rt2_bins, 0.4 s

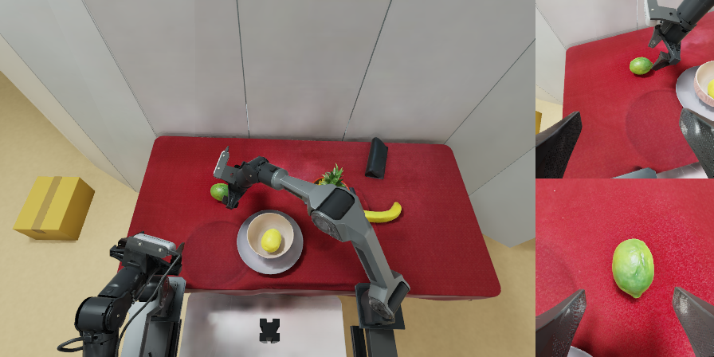R 338 140 89, 18 46 -87, 97 -24 7, 90. L 100 271 256, 80 -12 -58, -22 -97 -10, 100. Camera -118 -4 962, 50 2 -87, 3 -100 0

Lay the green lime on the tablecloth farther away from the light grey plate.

0 136 136 113 127 123 135 24 128 128 128 128 128 128 0
